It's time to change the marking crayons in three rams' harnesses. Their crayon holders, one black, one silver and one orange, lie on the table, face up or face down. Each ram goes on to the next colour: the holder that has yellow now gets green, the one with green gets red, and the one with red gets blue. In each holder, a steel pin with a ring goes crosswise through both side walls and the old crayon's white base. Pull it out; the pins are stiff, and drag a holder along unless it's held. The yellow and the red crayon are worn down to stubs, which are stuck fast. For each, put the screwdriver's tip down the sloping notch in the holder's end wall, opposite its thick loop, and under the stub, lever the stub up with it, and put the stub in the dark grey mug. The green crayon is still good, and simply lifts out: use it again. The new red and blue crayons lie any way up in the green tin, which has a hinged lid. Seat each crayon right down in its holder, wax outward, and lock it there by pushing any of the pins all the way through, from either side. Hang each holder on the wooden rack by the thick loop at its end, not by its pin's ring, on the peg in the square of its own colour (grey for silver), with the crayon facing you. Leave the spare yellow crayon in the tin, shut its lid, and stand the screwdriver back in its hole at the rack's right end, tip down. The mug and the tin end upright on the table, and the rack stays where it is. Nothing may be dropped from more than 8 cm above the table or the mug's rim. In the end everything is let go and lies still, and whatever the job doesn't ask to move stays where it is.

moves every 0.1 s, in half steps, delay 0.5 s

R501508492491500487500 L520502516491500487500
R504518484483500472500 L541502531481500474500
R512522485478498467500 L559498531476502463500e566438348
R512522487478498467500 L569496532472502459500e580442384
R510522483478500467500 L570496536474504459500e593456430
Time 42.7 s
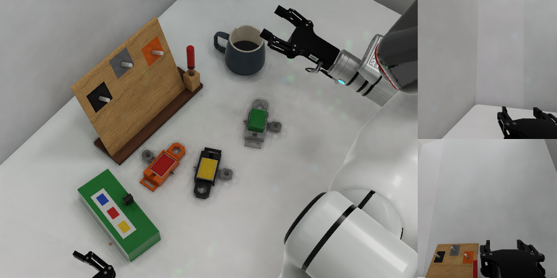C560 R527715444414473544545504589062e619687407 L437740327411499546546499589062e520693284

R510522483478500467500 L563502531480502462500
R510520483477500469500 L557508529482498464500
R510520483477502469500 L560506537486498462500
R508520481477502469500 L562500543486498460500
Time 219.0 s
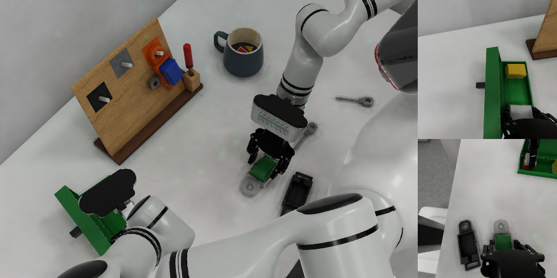C560 R525761386479594472420500560048e588669434 L462761352478594526577500564056e470649290

R502502502500502500489 L504502500500500500489
R502502502500500500489 L504502500500500500489
L504502500
L504502500
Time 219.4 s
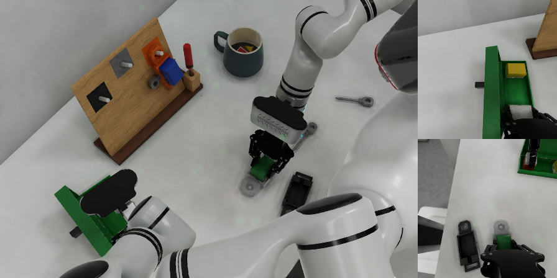C560 R525761386479594472420500560033e588669434 L462761352478594526577501564048e470650290

R502486502 L504478500
R502472502 L504456500
R498462500 L494444501
R498462500 L492442499
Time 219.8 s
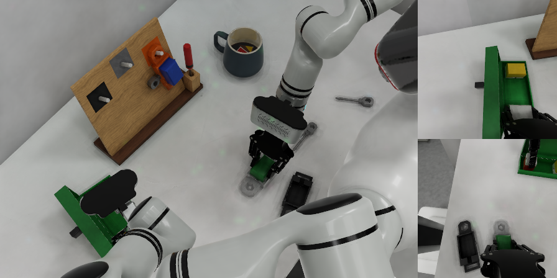C560 R525761386479594472420500560033e588669434 L462761352478594526577501564048e470649289

R504476496500496498490 L494464499
R509488493502494496490 L492488501
R529498477503486490490
R542502465501480488490
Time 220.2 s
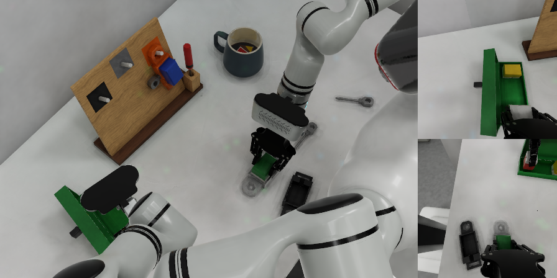C560 R526757386480594473420500560033e587668435 L463754352479594526577500564048e469645289

R541504462499480488490
R527502475501486492490
R521502478501490492490
R520500480501492492490
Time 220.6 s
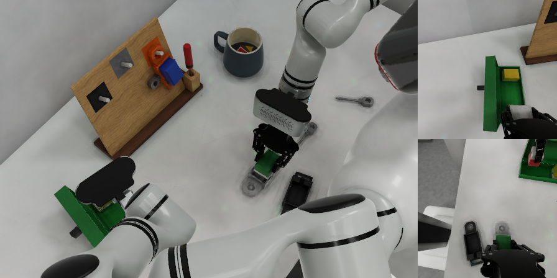C560 R528754385484595473417502556033e585666436 L463750352478594526577500564048e468640288

R518500482499492494490
R516500486498492496490
R514502487500494496490
R512500487500494498490
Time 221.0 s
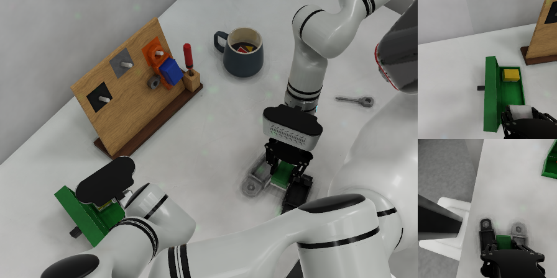C560 R535755379494596473412508547033e582666434 L463750353478594526577500564048e468640288

R509500489498496498490
R509500491498496496490
R509500491500496496490
R505500493
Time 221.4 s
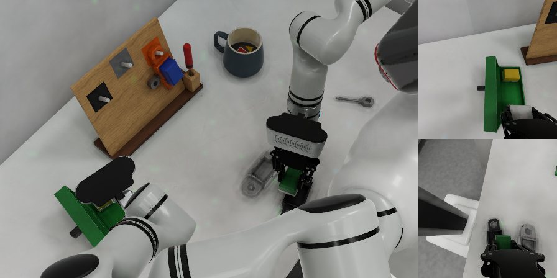C560 R539755376499596473410511543033e580666433 L462750352478594526577500564048e468640288

R502500496
hold
hold
hold
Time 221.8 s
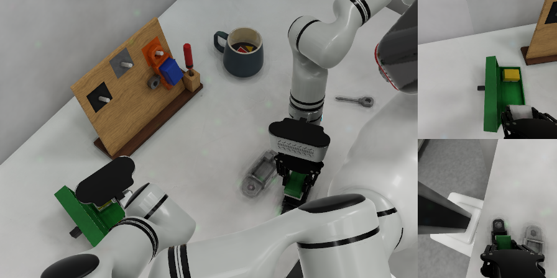C560 R541755375502596473410514540033e579666432 L462750352478594526577500564048e468640288

R501500494498498500490 L514490504513494493490
R501502488 L527480507526486487490
R501508490 L532480500530484483490
R498514496 L533482496530484481490
R494510497 L533484496529484479490
R491504493 L532484498527484479490
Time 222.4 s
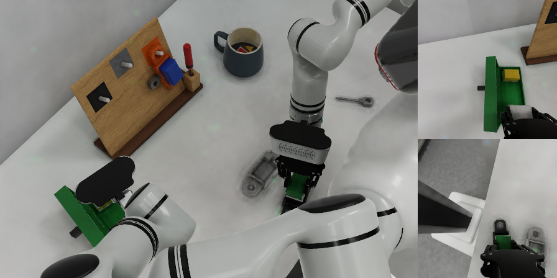C560 R541756374503596473409514539033e578666431 L464749354479593530576496565048e469641285

R494506495496496516490 L532480500527484479490
R502510498492496531490 L534480500527486477490
R509516507493500523490 L536482500527486475490
R503518506496502514490 L532482502527486475490
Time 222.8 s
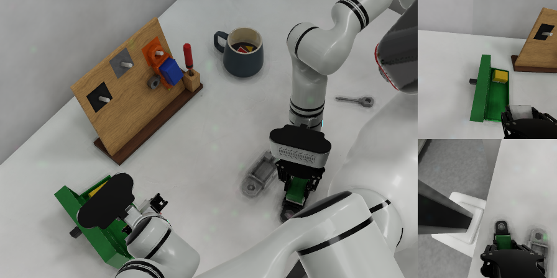C560 R541758373503596472409514539033e580667431 L470744356487586549566471570048e475643271

R498510504499500508514 L534480504527488473490
R502502500500500502513 L532478504527488473490
R500500502500500500509 L532478506525490473490
R500500502 L532478506525490471490
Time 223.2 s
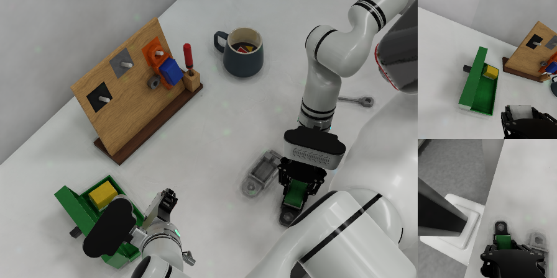C560 R541760372490594469407503537033e586669433 L477739357494576564552447567048e483646261

R503476510 L531476508525492471490
R504452517498502502500 L532478506524492468490
R492450513489510507500 L531474508524494468490e519524494
R485460506481516512500 L531474508523496470490e521530496
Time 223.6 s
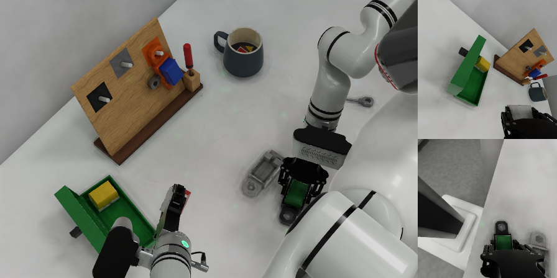C560 R541761372487594468407500537044e590670435 L484735358502563578535427558048e488649255

R480464502474518513500 L536476506523498470490
R478466500472520513500 L533476508524498468490
R476466501472522513500 L531474510524498468490
R478466500472522513500 L531472512524500468490
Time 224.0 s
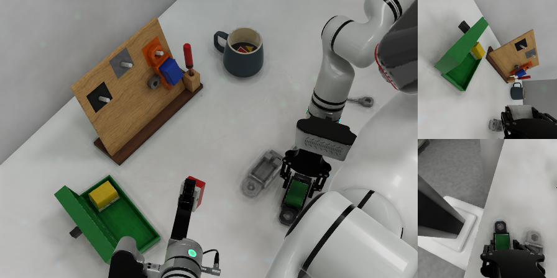C560 R541754374484592465408499540044e594668437 L490730360510547588512412545048e491652255

R476466501470522513500 L531472512522502468490
R478466501469520511500 L531472512522504466490
R476466501469520509500 L531472510522504466490
R476466499469520509500 L531472510522504468490
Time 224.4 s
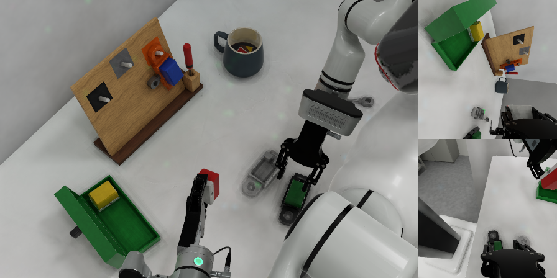C560 R537747373472584453413499550044e605667440 L497726360517531594494406532048e493657255

R476466497467518510500 L533472510522506468490
R476464495465516510500 L531472512522508468490
R476464495463516508500 L519480508514506481490
R477464493463514508500 L506490505505502494490
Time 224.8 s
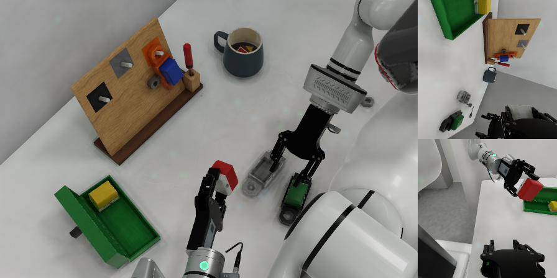C560 R532739372456567440421504561044e617669438 L504720362525509596468407517048e494666260

R477464493465512508500 Le509502495
R477462493465512508500 Le509502495
R474460495463512508500
R474462495463510508500
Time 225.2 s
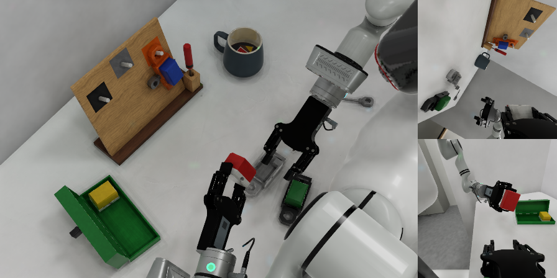C560 R527732372445547432428513568044e623675431 L510716363530492595451413508048e495672265

R476464495467508508500e472528461
R480470496471506507500e472522467
R484474496477504507500
R490484499487502505500
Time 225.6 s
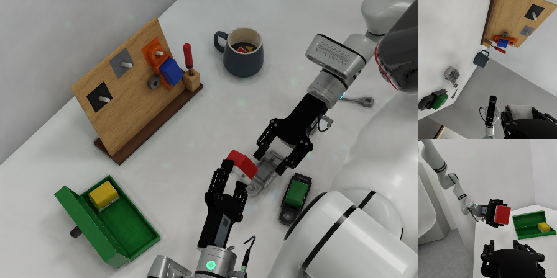C560 R523725371437526427432526569044e622680423 L510716363530492595450414508048e496673265

R492486499490502503500
R492486499488502503500
R490486499487502505500
R490486501487502505500
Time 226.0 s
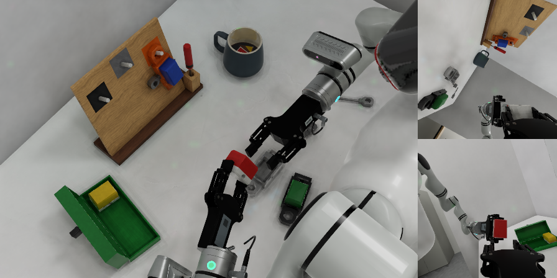C560 R519719370433508427433536565044e617685417 L510716363530492595451413508048e496673265

R490484501488502503500
R490484501490502503500
R492490501494502503500
R496496502
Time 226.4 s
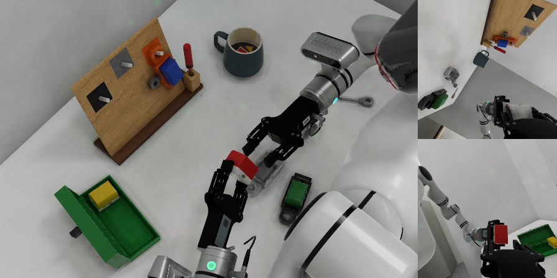C560 R518717370432501427433540563044e614686415 L510716363529492595450413508048e496673265

hold
R498496502
R498496502
hold
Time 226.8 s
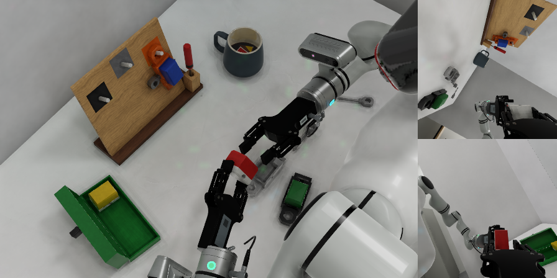C560 R517715370431495428433543560044e611686414 L510716363529492595450413508048e496673265

hold
hold
hold
R491500491
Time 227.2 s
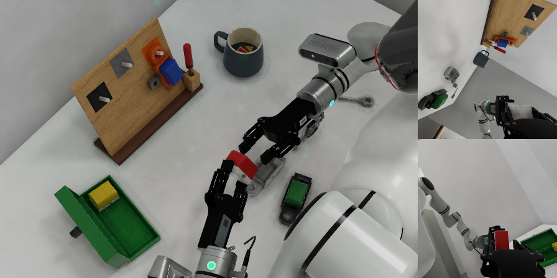C560 R517714370431494428433543560044e611687414 L510716363529492595450413508048e496673265

R484498484
R484498480
R490500481
R495500487
R497500490
R495500487e491496509
R494500485e489496509
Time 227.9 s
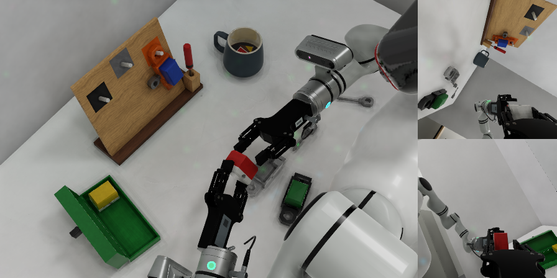C560 R514714368430494428434543561044e610687413 L510716363529492595450413508048e496673265

R491500491500498500500
R493502493
R499500494
hold
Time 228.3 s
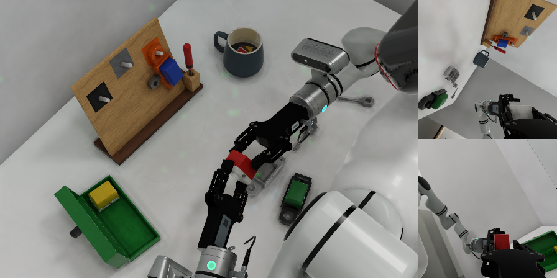C560 R512714365431494428433543561044e609687413 L510716363529492595450413508048e496673265

R502500498500500500476
R502500498500500500476
R500500498500498500486
R500502500500500500489
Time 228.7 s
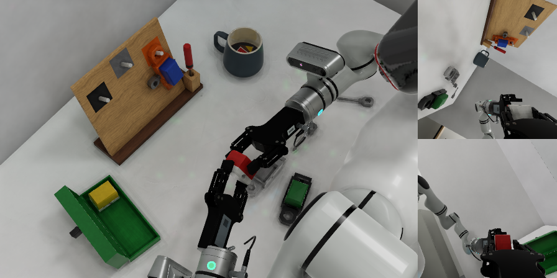C560 R511714364431494428433543560044e608687413 L510716363529492595450413508048e496673265

R500502500500500500488
R500502500500500500489
hold
hold
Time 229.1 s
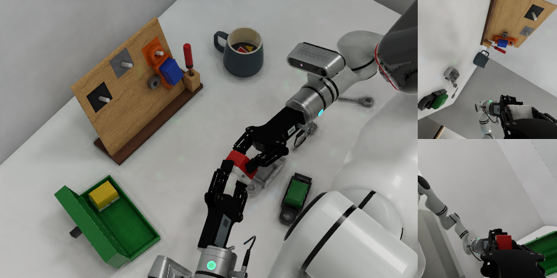C560 R511713364431493428433543560033e608687413 L510716363529492595450414508048e496673265

hold
hold
hold
hold
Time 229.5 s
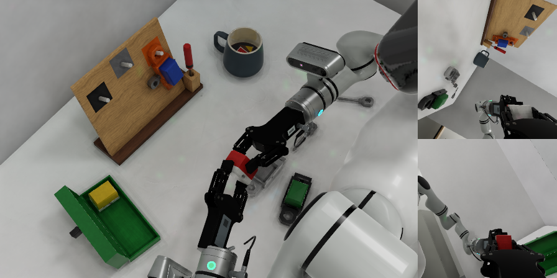C560 R511714364431493428433543560033e607687413 L510716363529492595450414508048e496673265

L500500500500500500514
L500500500500500500514
L500500500500500500510
R500494498
R500496498
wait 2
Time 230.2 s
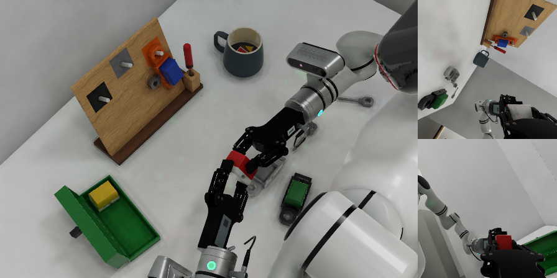C560 R511714364431494428433544560033e607687413 L510715363530491595450414507059e496673265

L491504475
L484506448
L487510454500500504487
L493508473499500508487
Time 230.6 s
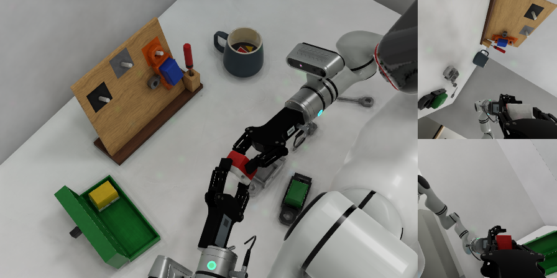C560 R511714364431494428433543560033e607687413 L510715363530491595450414507060e496673265

R505516509515498492490 L501510492498500518492
R510532517530494485490e535478550 L502516500497500526500
R515544528536494482490e531470560 L503520506494502532500
R515546528536494482490 L505522511494504536500
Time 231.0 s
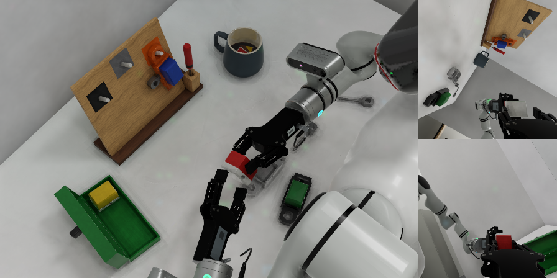C560 R511714364431494428433543560033e608686414 L508717356530492595451413508056e497673264

R513546528538492484490 L505522511496504536500
R513546528538490482490 L505522511496506536500
R513544528538490482490 L505522511496506536500
R513542528538490484490 L503522510496508536500
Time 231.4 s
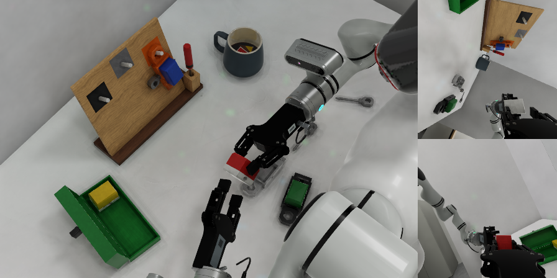C560 R513719366434511426435540564033e611683420 L508720356531499595468406510048e497671263

R511542529538488484490e473460543 L505522511496508534500
R511542531536488484490e463460538 L503522512496510536500e501494494
R509540529536486486490 L505522513496512536500
R511540529536486484490 L507524509496510536500
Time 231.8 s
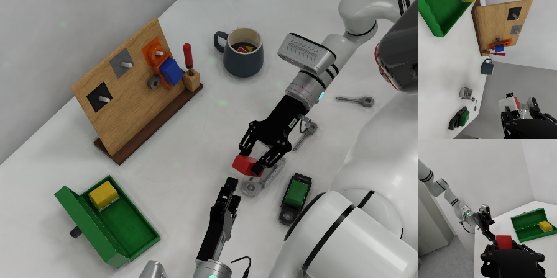C560 R515727370442538428435533569033e612676432 L509724359533511594495401513048e496669262

R509538529536486484490 L505522511496512534500
R509538529534484484490 L503520510496514534500
R507536529534484484490e432468500 L503520512498514536500
R509538529534484484490e433476488 L505522511498514534500
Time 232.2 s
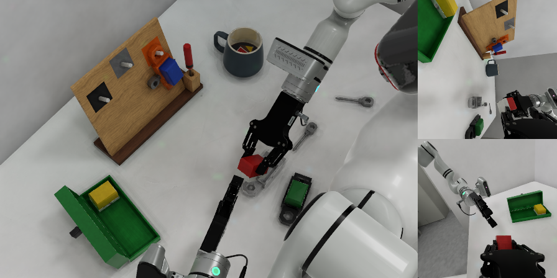C560 R519736375455562435433525570033e604667440 L510729361535522591522404515048e495668261

R511538523532482482490 L505522513496516534500
R509538523531482479490 L503520512496518534500
R507536523528482481490 L505520513498518532500
R510538521529484479490 L505522511498520532500
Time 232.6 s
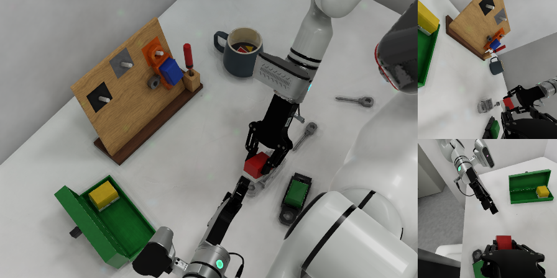C560 R521744380471581449430518569033e590658443 L511734363537534587547413514048e493666262

R505522513517490488490 L507520513498520532500
R498506500504496498490 L504520515498520532500
R500502504 L505522513496522532500
R500502504 L503520512498524532500
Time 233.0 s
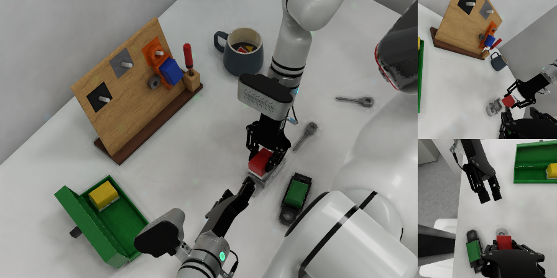C560 R524751385487592464424515564033e578654440 L512738366537543582566425509048e490665264

R498500504 L502518514499524530500
R498500504 L505520513499524528500
R498500504 L502518514499526528500
L502520514499526528500
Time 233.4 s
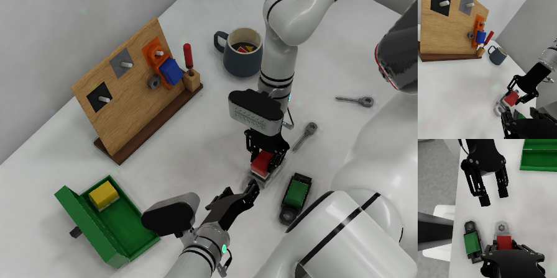C560 R525755386496596472422514561033e570653435 L514744368538555575584445498048e485664269

L504518519499526528500
L506518517499528528500
L504516519499530526500
L504516519499528526500
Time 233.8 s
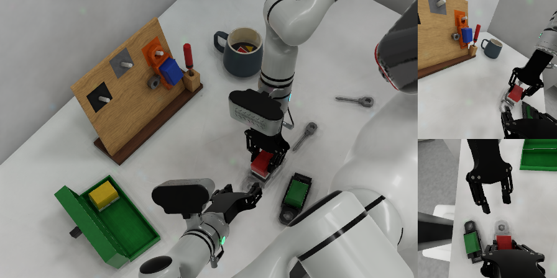C560 R525755386496596472422514561033e570653435 L515749370538564567592463483048e479662276

L502516518500526522500
L504510517500524518500
L503510512498520514500
L503504508499512508500
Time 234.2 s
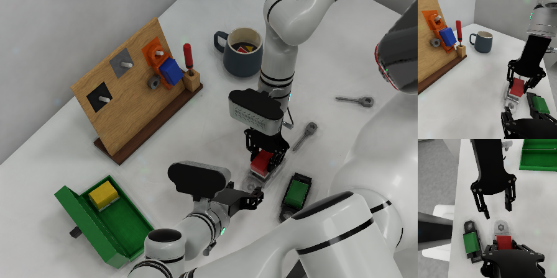C560 R525755387496596472422514561033e570653435 L516753372537572559592479468048e474659286

L501506508501510508500
L503510506499512510500e499496526
L503508508499516510500
L503508508501520512500
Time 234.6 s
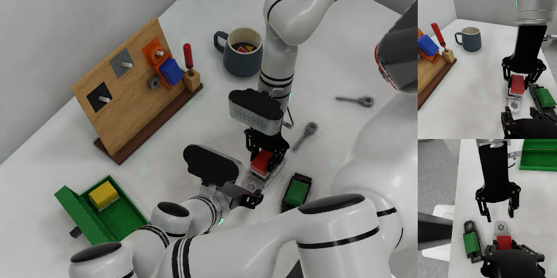C560 R525755387496596472422514561033e570653435 L517757374536578551587493450048e471655299

L504506504499510506500
L503500506
hold
hold
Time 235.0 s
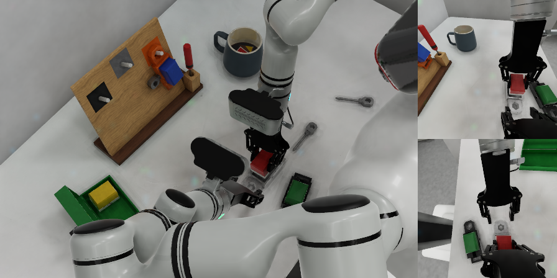C560 R525755387496596472422514561033e570653435 L517758375535581548583497445048e470654304

hold
R500508498
R500516496
R499512494
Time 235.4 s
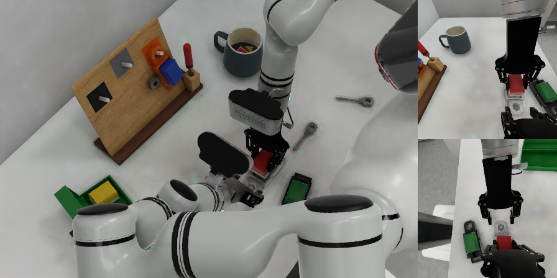C560 R525755387496596472422514561033e570653435 L517759376535582546580500440048e470653308

R493506493
R497506494498500516490
R503508492498500532490
R512516499499498524490
R504516500500498514490
R498508500499502506514
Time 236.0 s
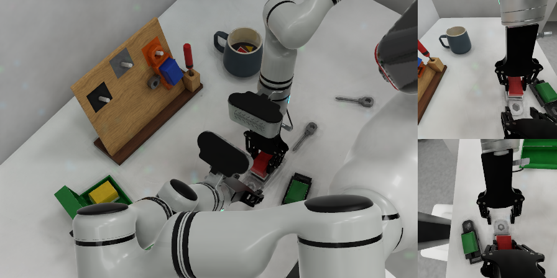C560 R524758387496596473422513561033e572654435 L517759376535582546580500440048e470653308

R500502498500500502513
R500498498500500500509
hold
hold
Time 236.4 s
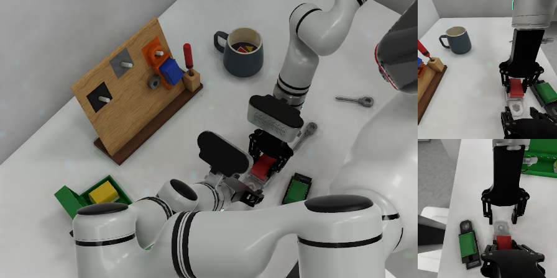C560 R525761386480594473420500561033e578656439 L517759376535582546580500440048e470653308

hold
hold
hold
R505478507
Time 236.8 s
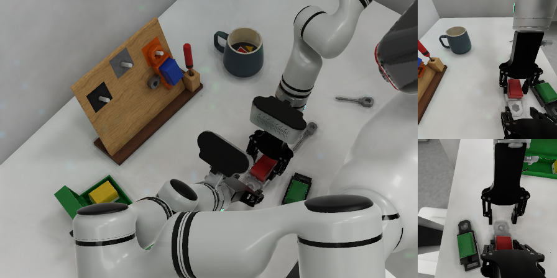C560 R525761386479594473420500561044e579656439 L517759376535582546580500440048e470653308

R511458513
R510466517500502500487
R512484517500504498487
R533498528501516492492
R550504538501526488500e544504519
R542506535503518490500e539506514
R543506533503520492500
